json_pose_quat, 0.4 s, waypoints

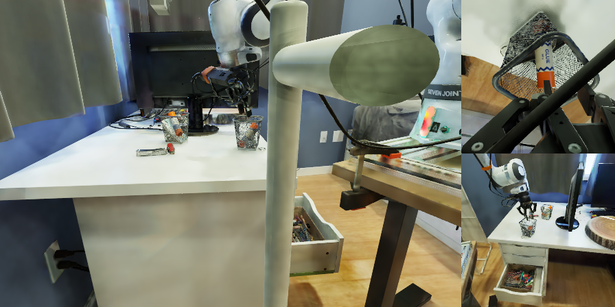R 440 339 128, 14 -35 -93, 98 16 9, 35. Camera -286 789 250, 84 -45 -31, -48 -88 0
{"arm": {"position": [0.440, 0.339, 0.128], "rotation": [0.168, 0.641, 0.744, -0.087], "gripper": 0.035}}

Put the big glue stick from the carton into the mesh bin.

{"arm": {"position": [0.430, 0.309, 0.187], "rotation": [0.007, 0.653, 0.757, 0.003], "gripper": 0.034}}
